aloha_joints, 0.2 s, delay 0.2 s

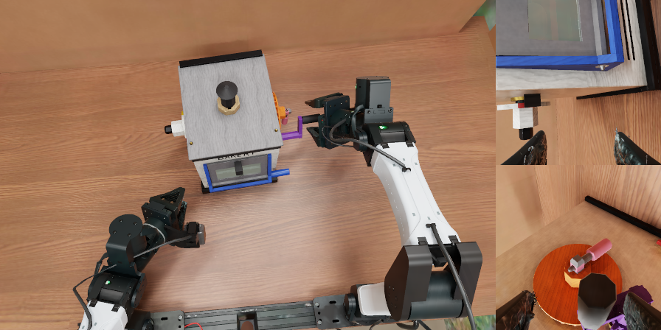R joints -3 92 71 -31 -31 85, 423 -180 205, 56 48 -68, -75 -6 -66, 54. L joints -16 46 16 4 14 85, 270 129 157, 76 -48 -44, -48 5 -88, 44. Camera 54 -9 947, 34 -2 -94, -9 -100 -1
[-0.277, 0.810, 0.287, 0.061, 0.245, 1.488, 0.48, -0.046, 1.613, 1.246, -0.539, -0.540, 1.484, 0.58]

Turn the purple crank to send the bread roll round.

[-0.284, 0.815, 0.244, 0.043, 0.320, 1.482, 0.48, -0.044, 1.621, 1.227, -0.528, -0.522, 1.494, 0.59]
